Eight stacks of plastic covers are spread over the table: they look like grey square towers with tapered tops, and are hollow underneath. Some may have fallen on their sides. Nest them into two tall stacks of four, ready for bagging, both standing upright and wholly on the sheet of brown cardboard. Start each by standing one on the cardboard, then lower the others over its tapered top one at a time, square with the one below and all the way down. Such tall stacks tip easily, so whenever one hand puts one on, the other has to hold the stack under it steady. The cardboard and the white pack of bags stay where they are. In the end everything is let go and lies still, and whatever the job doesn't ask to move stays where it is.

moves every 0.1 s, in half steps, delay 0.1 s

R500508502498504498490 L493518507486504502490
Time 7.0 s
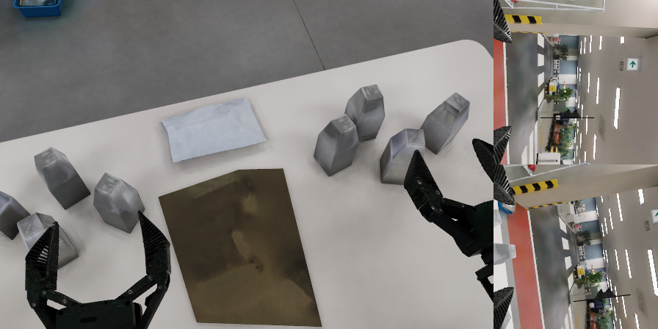C560 R563635342471500596595515528094e590631193 L452625312486484598599499513095e457633162

R501516506495508495490 L486536514471510504490
R497522506492510497492e525498508 L479532517469512505492e430488509
R497518506494510497500e535496511 L477528517471510506500e426488521
R493522505495508493500 L479528519470512508500
R495522505493510495500 L481528519469514505500
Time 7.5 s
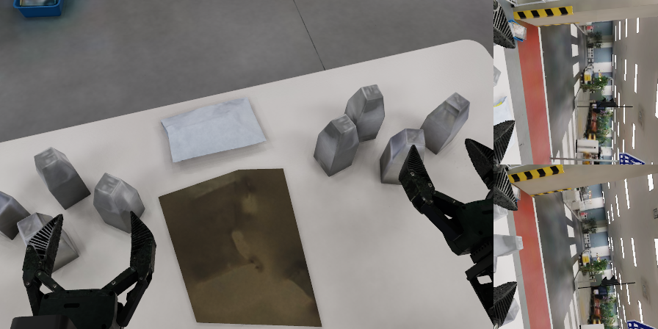C560 R564639343480505598597513519085e593631194 L449636315496511599600503504085e446631165

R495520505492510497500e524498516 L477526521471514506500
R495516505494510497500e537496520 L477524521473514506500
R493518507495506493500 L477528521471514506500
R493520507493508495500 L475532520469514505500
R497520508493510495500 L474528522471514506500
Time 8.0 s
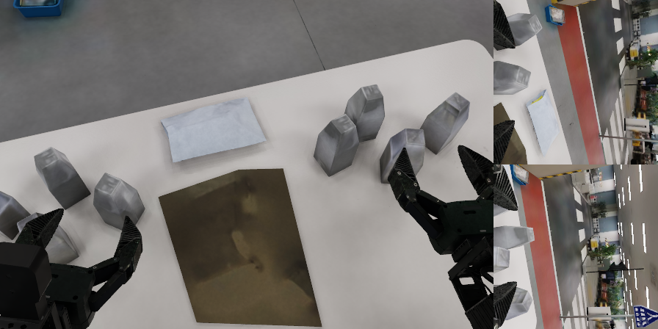C560 R563644344490512599599509509085e597631197 L446647319508540591599505488085e433628177

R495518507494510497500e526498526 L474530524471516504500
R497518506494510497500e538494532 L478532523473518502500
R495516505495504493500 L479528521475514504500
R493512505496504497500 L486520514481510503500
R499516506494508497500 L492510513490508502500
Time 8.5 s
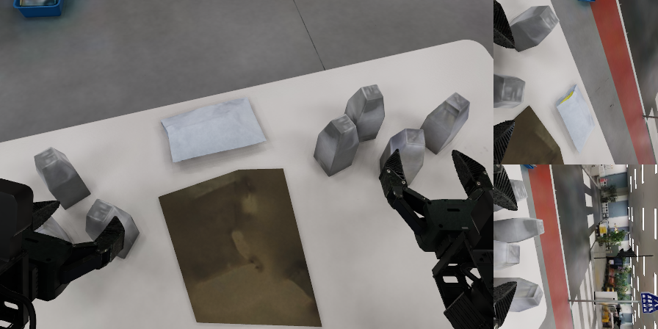C560 R563649346498517598600506501085e599631203 L441656323519561577596503474085e423621193

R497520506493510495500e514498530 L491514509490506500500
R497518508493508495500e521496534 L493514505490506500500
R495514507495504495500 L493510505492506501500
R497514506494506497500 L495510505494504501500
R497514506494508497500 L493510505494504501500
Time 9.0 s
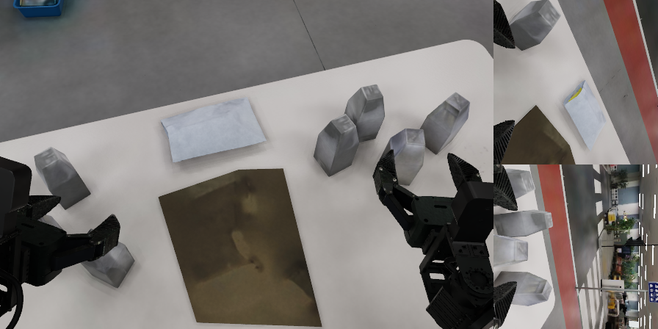C560 R564653347506523597600502493085e600631208 L439659325523568570595501468085e420616200

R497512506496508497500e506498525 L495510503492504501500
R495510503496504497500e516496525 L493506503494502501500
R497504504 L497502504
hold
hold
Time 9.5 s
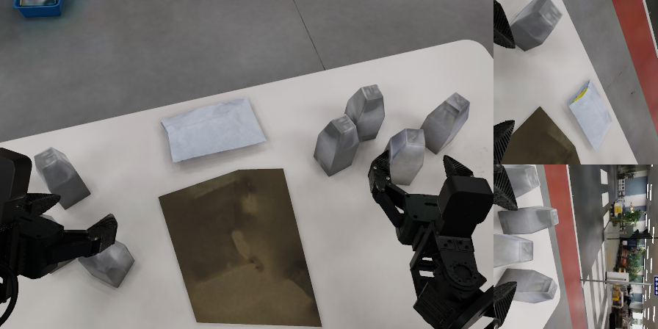C560 R563656348511526596599500489085e601631211 L438661325524571567594500466085e418615202

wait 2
L500466476513504496500
L499432451526506490500
L494450434526506490500
L497480431519506493500
L500508433515504492500
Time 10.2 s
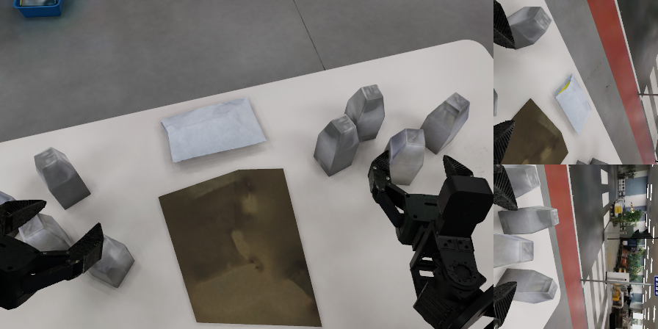C560 R563656348511526596599500489085e601631211 L439650317531557576592500461085e415615187

L498518445513504494500
L497524451507502495500
L498514471
L499512480505502497500
L500510484507502497500
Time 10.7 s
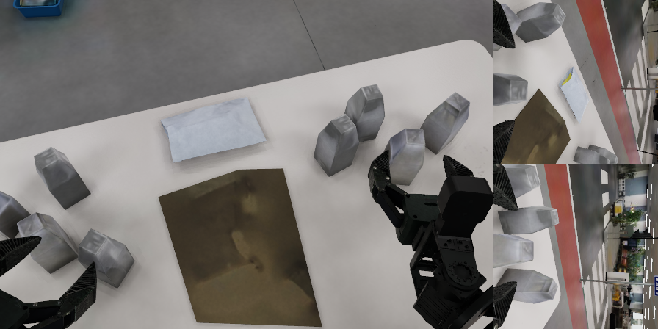C560 R563656348511526596599500489085e601631211 L439652307536548580591500459085e416615171

L495520481502500498500
L498514484505502497500
L498512486
L496516485502500498500
L498512488504500499500
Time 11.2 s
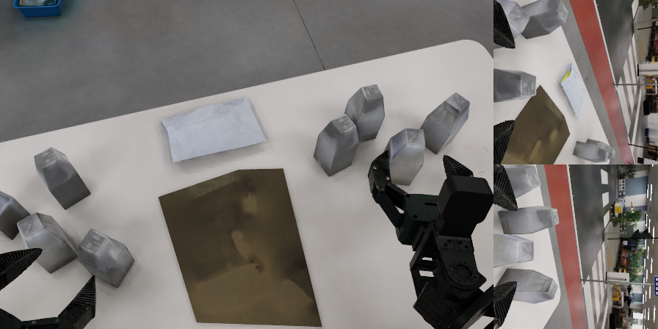C560 R563656348511526596599500489085e601631211 L439655303539544581590500457085e418615166

L498512488
L499508492
hold
hold
hold
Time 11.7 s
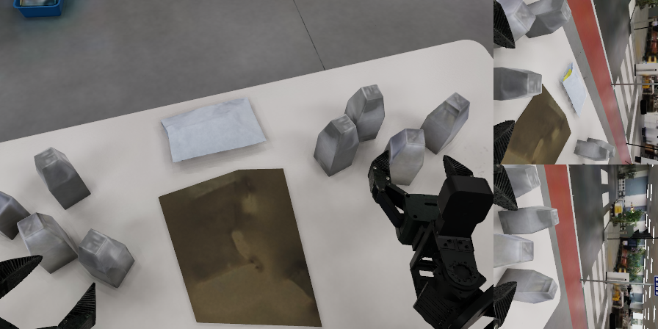C560 R563656348511526596599500489085e601631212 L438657302539543582590500457085e419616164

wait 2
R505522505488500502500 L506516513513502494482
R511546508473500504500 L512532526526502488482
R515544521477500503500 L516556527518500487485
R512540530488500502500 L516556531512500490494
R508546530494500501500e501498535 L513544532507500495500
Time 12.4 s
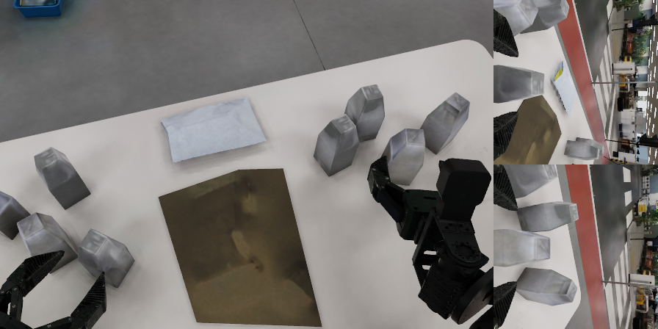C560 R565665350510540591599500489085e600631216 L441663306542528586590501456068e426622167

R504540525e503496531 L512542526
R503532521 L511528522
R500516512 L506516513
R500512510 L506512511
R498514512 L506514511
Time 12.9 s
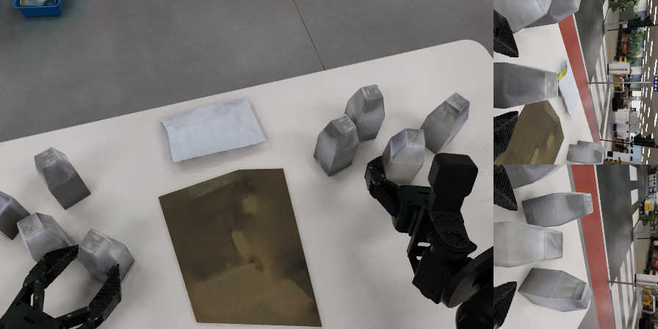C560 R566673355510542590599500489085e600631221 L443671311542526587590500456067e431626174

R498516510 L506514511
R497512510 L505512509
R497510510e506496515 L505512509
R499510508e508496515 L507512509
R503510509 L505512509
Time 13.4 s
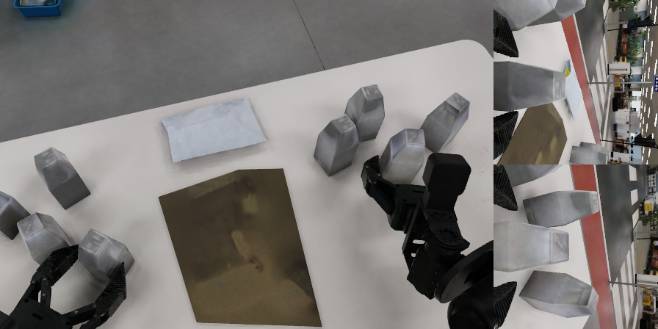C560 R566677357510542590599500489085e599631224 L444675313542526587590500456067e432628177

R499508506 L503506507
R497502504500500500460 L503502505500500500471
R495498503500500500460 L503498505500500500471
R498498502500500500460 L504498503500500500477
R498500500500500500473 L502498502500500500491
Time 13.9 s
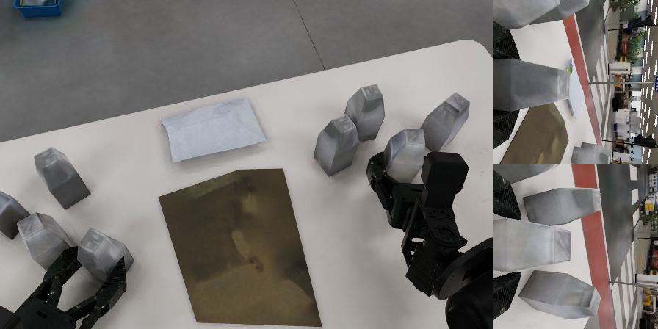C560 R566678358510542590599500489057e599631225 L444676314542526587590500456048e433628178

R500500500500500500488 L502498502500500500490
R500500500500500500490 L502498502500500500490
R498500500500500500490
R500500500500500500490
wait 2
R494466499500494500490 L504454503
R488430496500488500490 L509410505
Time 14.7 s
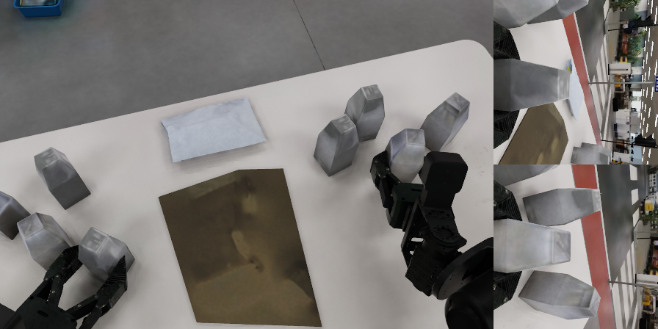C560 R566678358509543590600500490048e600630225 L445675314542527587590499457048e432628178

R482410497502480500490 L515382508504502501490
R476414496500474500490 L519388507
R471422493500472498490 L521388507502504502490
R467424493502472498490 L521388507
R467446489502476500490 L517400511
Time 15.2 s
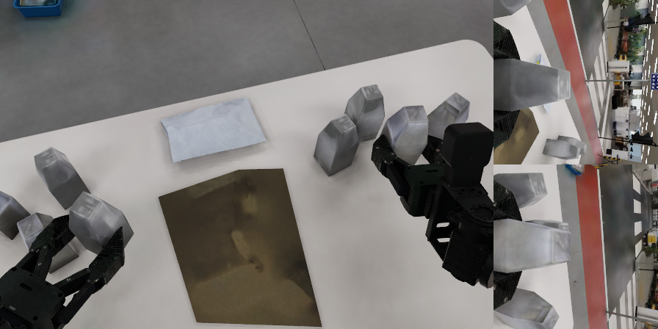C560 R558659356490544589599500511048e611625227 L449649316543527586589499455048e426624174

R473460492502480498490 L517414511
R471474490500482498490 L515424510
R483480495500490500490 L507450507
R475480492500488500490 L520480513502502500490
R462478486500480500490 L537504520
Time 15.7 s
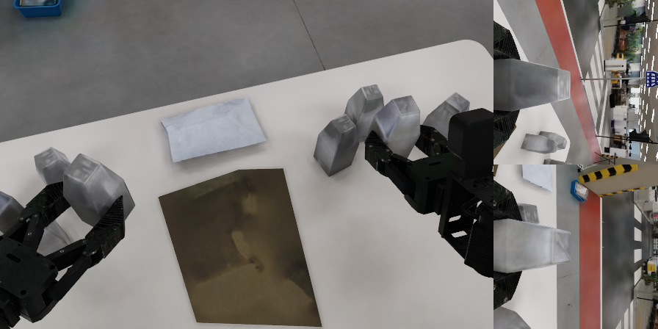C560 R551652354477545586597500526048e616621229 L454631318544526586589500454048e423622178

R452476483502478500490 L543528521500504500490
R452482481502478500490 L536552518
R447486478500478500490 L530566515
R450488480500480500490e500496510 L532566513
R448486480502480500490e498498510 L532566515
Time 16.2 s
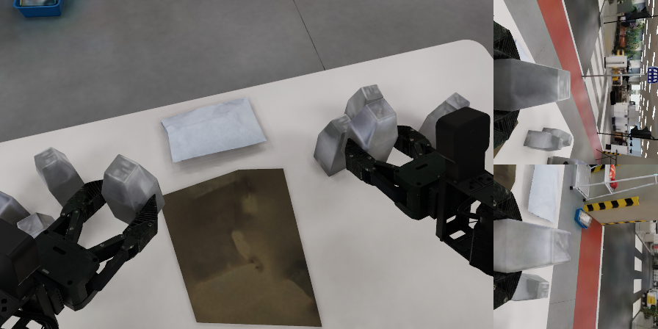C560 R539648348461545580590500544048e619619232 L462641323545526585588501453048e428625182

R448486480502480500490 L532566515500502498490
R447486478500478500490 L530566513
R450486480502478500490 L530568513
R450486482502480500490 L534566515
R450488482502480500490 L536564516498502500490
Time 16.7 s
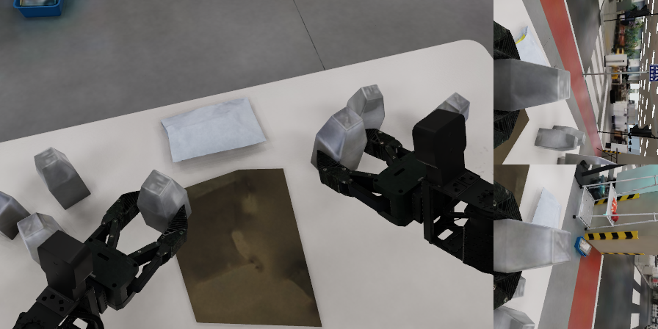C560 R526646343446544572580500560048e619617236 L470657327546525585588501452048e435629186

R448488484502478500490 L540556518
R450490486502480500490 L545550521
R447490490502480500490 L555536527
R445492489502478502490 L560526530
R444492493502480502490 L555512527
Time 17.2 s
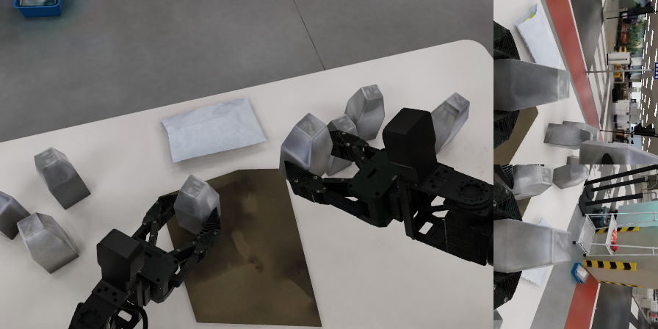C560 R513644338433544560567500574048e617616242 L482669332546526585588500452048e443631193

R446494496502480500490 L545510521
R444494495502482500490 L530516515e502494527
R444496497502484502490 L523522512e496494524
R442496495502486502490 L510526503
R446498498502490502490 L504520501
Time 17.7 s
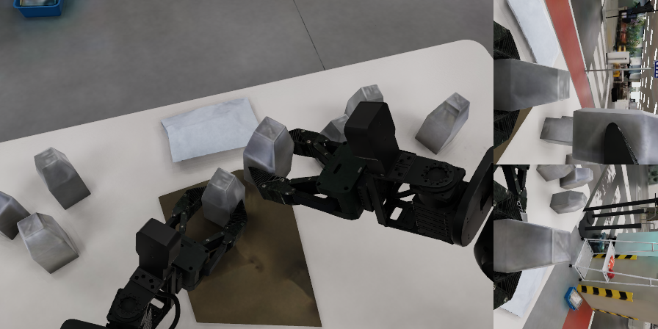C560 R499644336424543549554500584048e611616249 L490673337547526585588500452048e446631199

R464496498 L500512500
R470498497 L500508500
R468498499500498500490 L500504500e485494508
R466498497 L502506498e483492507
R474496500502498500490 L500506498
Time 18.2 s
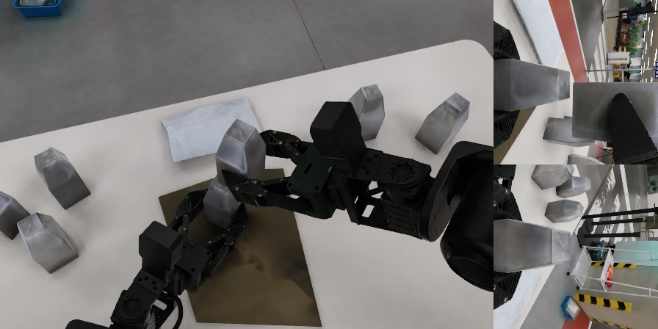C560 R490644336422543546551500586048e605617252 L490675337547526585588500452048e446631200

R480498499 L500504498
R482498499 L498506500
R482498501500498502490 L498506500
R484498502 L498506500
R484498500 L500506498e489494506
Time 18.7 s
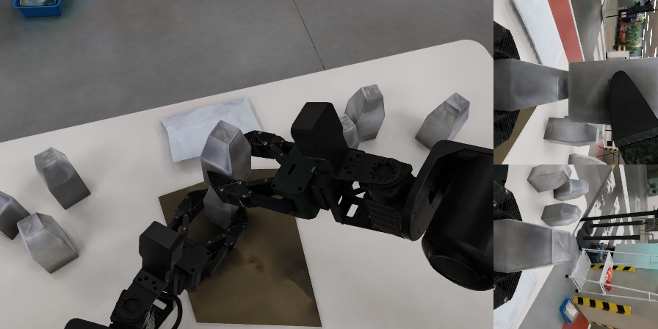C560 R485645335421542545550500587048e602618253 L491675337547526585587500451048e445630201

R486496500 L500506498e487494506
R494498501 L500508498
L498506498
L498506498
L498506498
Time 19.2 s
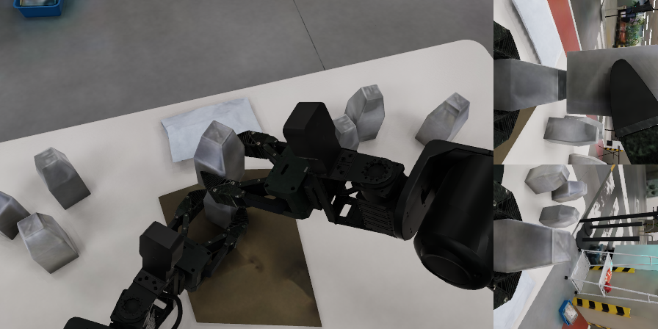C560 R483645335421542545549501587048e600618254 L491675337547525585587500451048e444630202

L498506498
L498506498
L498506498
L498506498
L498506498
L498506498
L498506498
L498506498
L498506498
R502516498500498500490 L498506498
R504530499 L498506498
R505544497 L498506498
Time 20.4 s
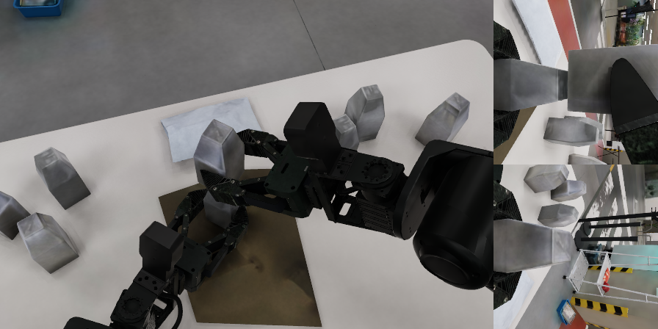C560 R483645336421541545549500587048e600618254 L491675337547525585587500451048e443630202

R503542494 L498506498
R499534494 L498506498
R499528494 L498506498
R497522495 L498506498
R499520496 L498506498
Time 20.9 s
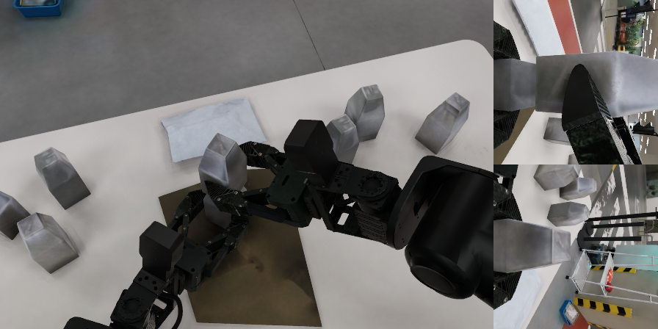C560 R484653336421542545549500587048e600619252 L491675337547525585587500451048e443630202

R499516496 L498506498
R499516494 L498506498
R499514496 L498506498
R499514496 L498506498
R499510496500498500518 L498506498
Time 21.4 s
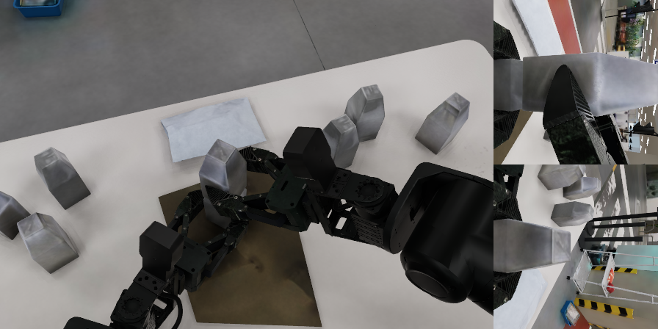C560 R484656336421542544549500587048e600620251 L491675337547525585587500451048e443630202

R499510496500500498518 L500506498
R501508496498500498515 L500506498
R499504496498500500507 L500506498
R499502496 L500504498
R499502496 L498504498
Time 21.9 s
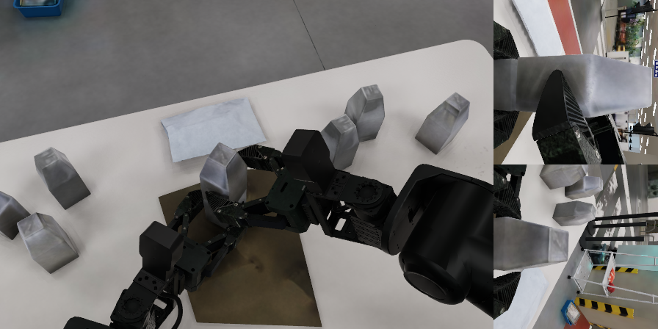C560 R484657336421542545549499587065e600620251 L491675337547525585587500452048e443630202

L498506498
L500506498
L500504498
L498504498
L498506498
L500506498
L500504498
L498504498
L498506498
R500500500500500500473 L500506498498502500538
R500500500500500500473 L500504498498502500538
R500500500500500500478 L500496502502500500530
R500500500500500500490 L501488504504500499513
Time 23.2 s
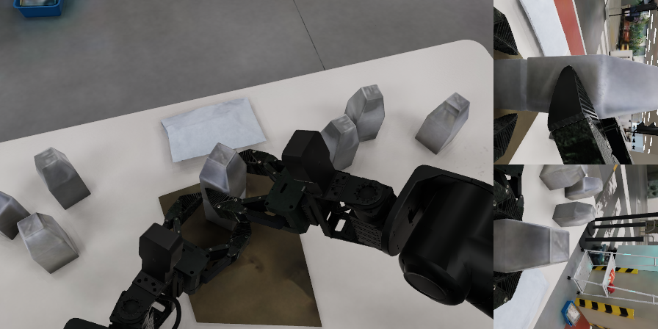C560 R484658335421542544549500587048e599620251 L490677336547527584587500451077e443630202

R500500500500500500490 L504492503
R500500500500500500490 L502496500
L500496502
hold
L487488480
L476480456
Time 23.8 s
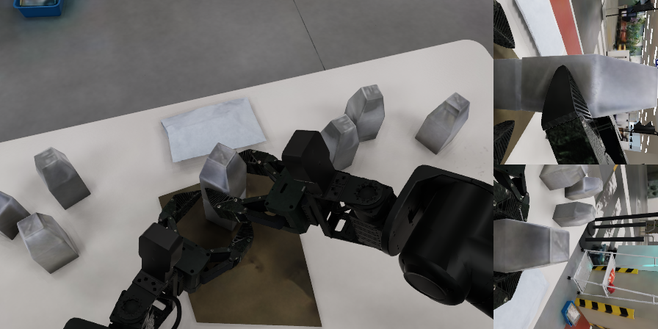C560 R484658335421542544549500587048e599620251 L490675336548525584587500451085e442629201

L466480444
L470480443
L468478444
L466478444498498502500
L457480453498490502500
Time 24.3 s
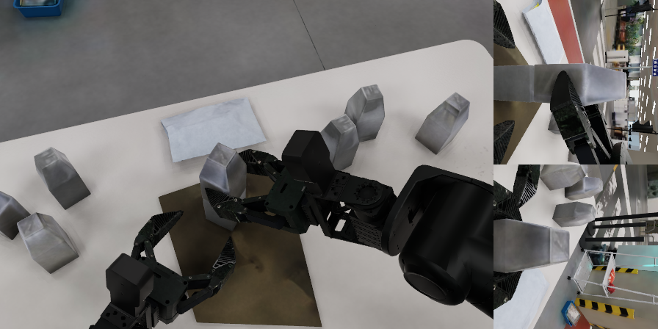C560 R484658335421542544549500587048e599620251 L483669323547526584587500451085e433628188

L453480460500484500500
L446484469498476500500
L439486476498470500500
L440484483500466500500
L440488485498466500500
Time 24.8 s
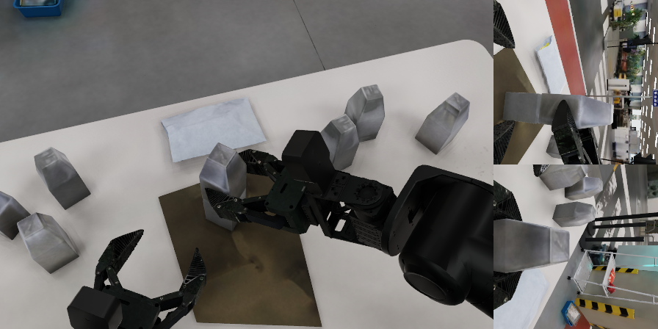C560 R484658335421542544549500587048e599620251 L468664316528526592596500470085e429625175

L439488487498466500500
L437486488500464500500
L439486487500464498500
L439486487500466498500
L437486488500466500500
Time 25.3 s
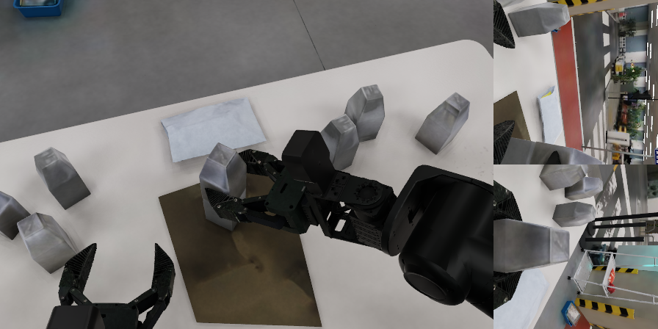C560 R484658335421542544549500587048e599620251 L452661314497527596600500503085e433627169

L437486488500466500500
L439484489500464500500
L437484488500464500500
L445486491500468498500
L451488492502474500500
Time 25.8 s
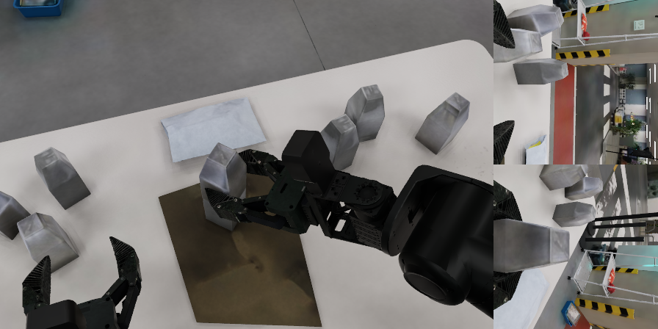C560 R484658335421542544549500587048e599620251 L435657311467527590594500534085e440630168

L460488494502480500500
L476494496500488500500
L480494499500490500500e517506505
L476492498502488500500
L476492496502488500500
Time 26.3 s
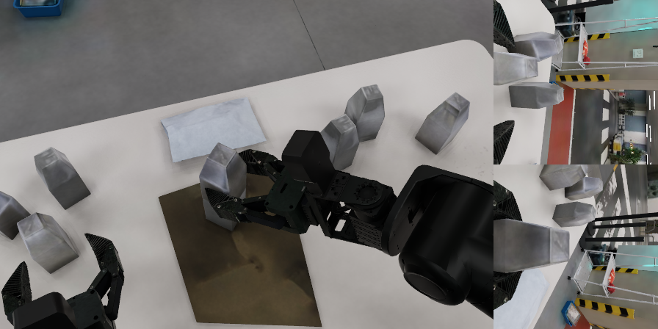C560 R484658335421542544549500587048e599620251 L428655310454527585588500547085e444632169

L480496497500490500500
L482496497500490500500
L482496497500490500500
L482498497500492500500e493500509
L484498498500494502500e489498506
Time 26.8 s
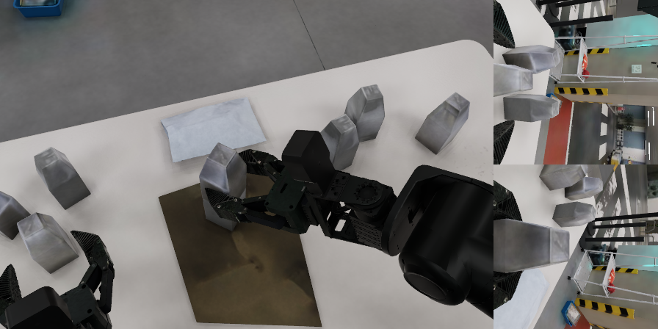C560 R484658335421542544549500587048e599620251 L424654309447526581583499555085e447633171

L494498499
hold
hold
hold
L492524511
L486546522
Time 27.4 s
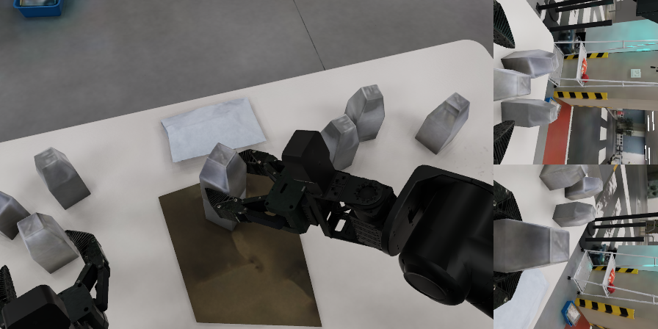C560 R484658335421542544549500587048e599620251 L422654309445526580582500557085e446633172

L484558526500498500500
L484556526
L484552524
L485542520e489498531
L489532519e486496526
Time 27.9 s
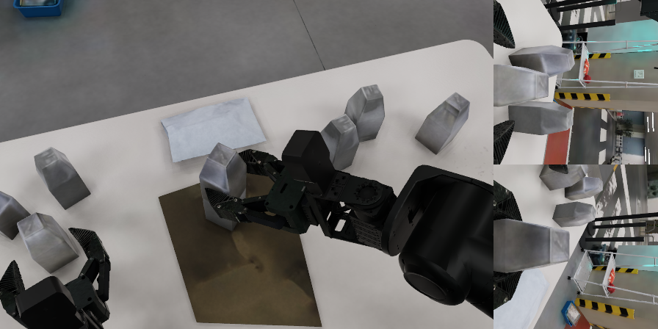C560 R484658335421542544549500587048e599620251 L418667315445525579582500557085e448634178

L492518511
L497516508
L495518507
L497518510
L497514508e488496514
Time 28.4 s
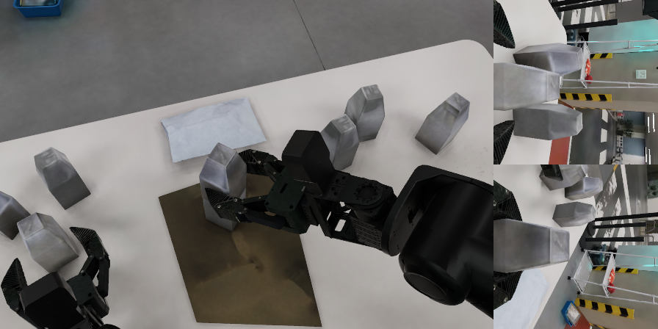C560 R484658335421542544549500587048e599620251 L416672318444525579582500557085e447633183

L497512508e486496514
L495512507
L497512508
L499508504
L500502502500500498460
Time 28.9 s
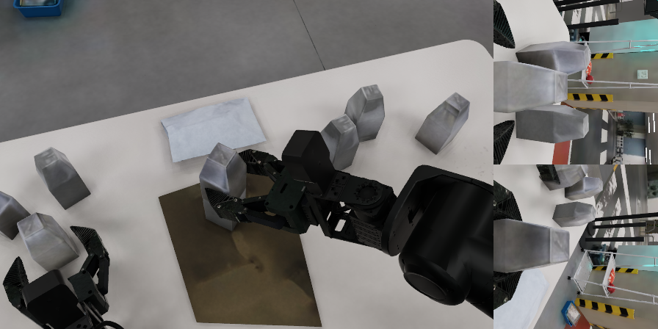C560 R484658335421542544549500587048e599620251 L415676319444526579582500557085e445633185

L500500502500500498460
L500500502500500500460e487496506
L500500502500500500477e487496504
L500500502500500502490
L500500500500500500490
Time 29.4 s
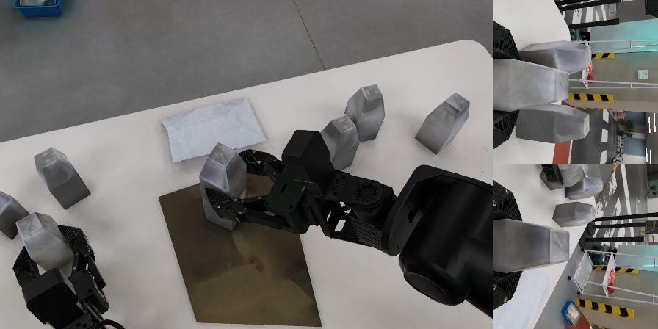C560 R484658335421542544549500587048e599620251 L415676319445526579582500557048e444633186

L498500500500500500490
hold
hold
hold
L508458501500506500490
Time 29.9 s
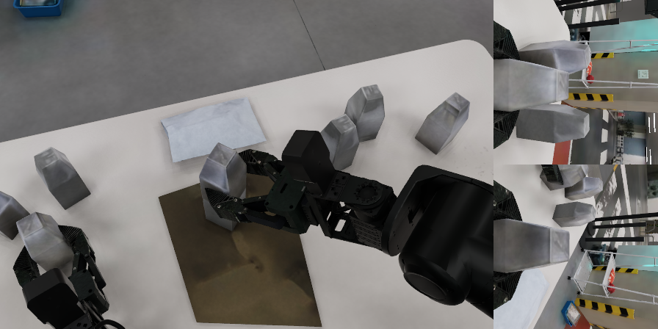C560 R484658335421542544549500587048e599620251 L415676320445526579582500557048e443632186

L517418505500512500490
L539402508502524500490
L556414507500534500490
L566424502500536500490
L566422502500536500490
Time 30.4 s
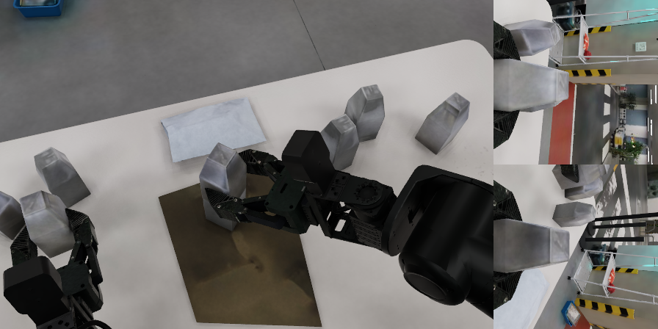C560 R484658335421542544549500587048e599620251 L424658321461527588592500540048e433628180

L570426503500536500490
L568422502502536502490
L570422503502536500490
L568420506502536500490
L568420506502536502490
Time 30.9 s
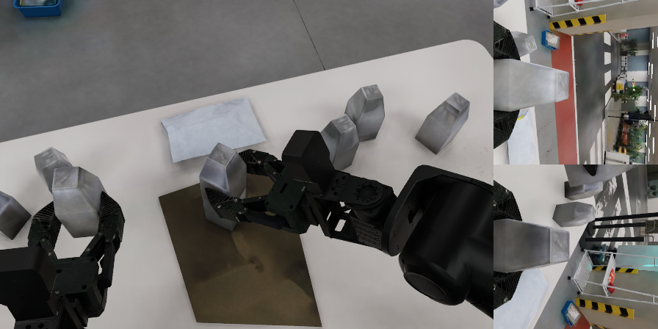C560 R484658335421542544549500587048e599620251 L443641322493528596600499508048e421620178

L566418506504536503490
L563426510504534501490e478480525
L561438511502530500490e487486532
L560454517502528500490
L559464521504528501490
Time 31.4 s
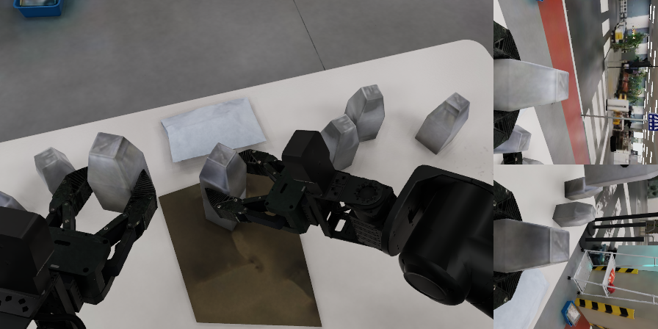C560 R484658335421542544549500587048e599620251 L461625323522528593597499477048e414614185

L557484525502524500490
L559492527502522500490
L560498530500520500490
L560500531500516500490
L535498520502510500490
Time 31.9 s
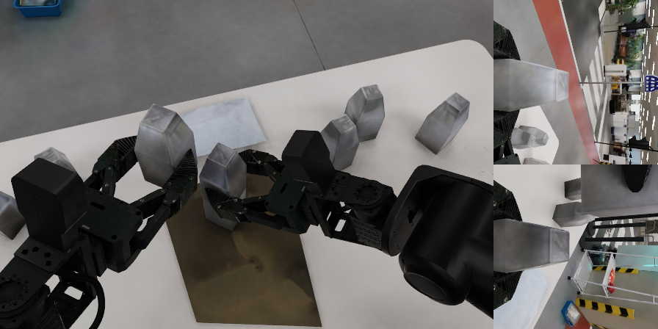C560 R484658335421542544549500587048e599620251 L476622330541527587590500457048e416614195

L532500515500506500490
L534502517500504500490
L540500518
L523502510500504500490
L519500509
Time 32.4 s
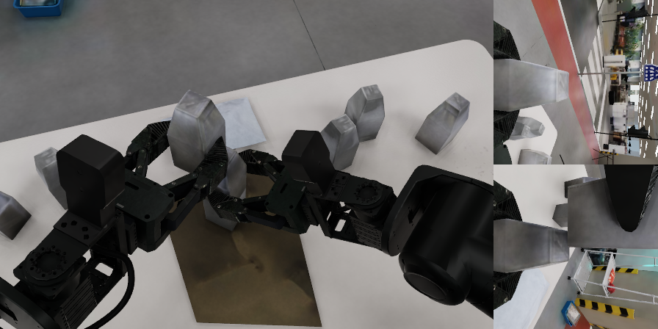C560 R484658335421542544549500587048e599620251 L485622334546526585588500453048e420615203

L517500511
L521500509
L517502507
L515502506
L513502506500502500490
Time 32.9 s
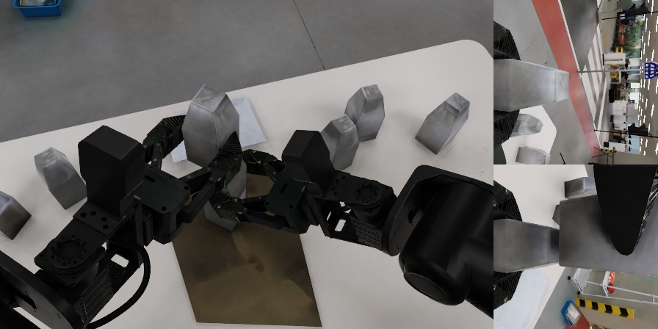C560 R484658335421542544549500587048e599620251 L489622336546526585588500452048e422616206

L513502508
L513500506
L510498503
hold
hold
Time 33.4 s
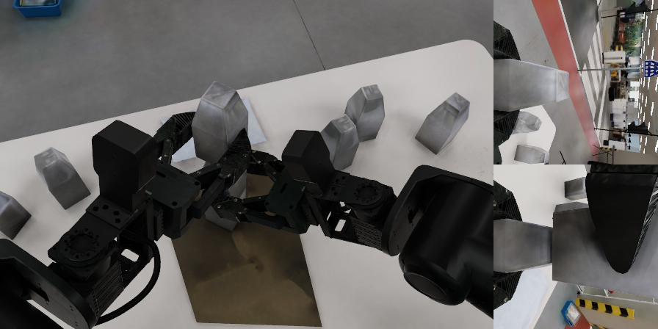C560 R484658335421542544549500587048e599620251 L491623337547526584587500451048e423617207

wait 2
L500514500
L500526500
L501538496
L503538496
L503534496
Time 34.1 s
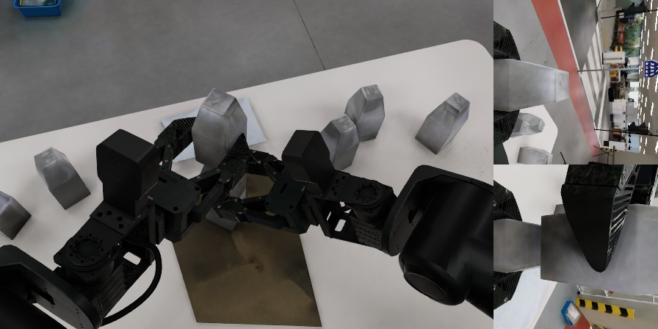C560 R484658335421542544549500587048e599620251 L491627338547526585588501452048e424617206

L502528498
L502522498
L502520498
L503518496
L503518496
